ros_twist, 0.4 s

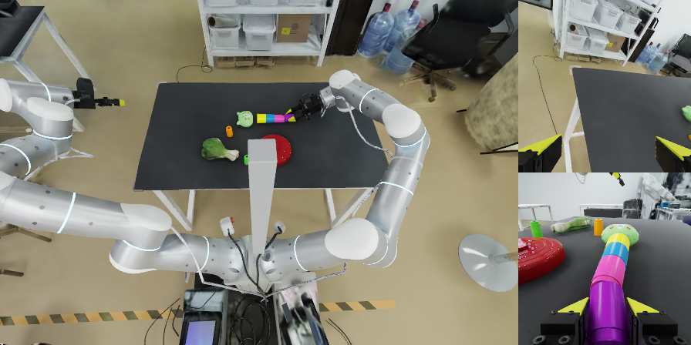R 715 -196 21, -21 88 -43, 97 23 0, 33. L 618 595 216, 57 -49 -66, -32 -87 37, 85. Camera -182 -13 1023, 49 -2 -87, -1 -100 1

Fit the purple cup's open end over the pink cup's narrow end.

right_twist: {linear: {x: -0.010, y: 0.011, z: -0.001}, angular: {x: 0.01, y: 0.00, z: -0.08}}
right_gripper: {position: 0.000}
left_twist: {linear: {x: 0.000, y: 0.000, z: 0.000}, angular: {x: 0.00, y: 0.00, z: 0.00}}
left_gripper: {position: 0.085}
